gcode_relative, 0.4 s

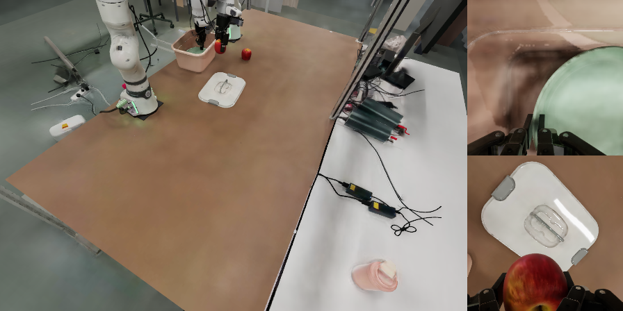R 242 -97 234, 3 -26 -97, 79 -59 18, 68. L -42 131 64, 1 2 -100, 15 -99 -2, 10. Camera 856 -1156 868, -24 55 -80, 88 47 6

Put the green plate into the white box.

T1 G91 G1 X0.0 Y0.0 Z0.0 A0.0 B0.0 C0.0 S28.0
T2 G91 G1 X-0.5 Y0.6 Z0.5 A-0.2 B0.1 C-0.1 S23.7
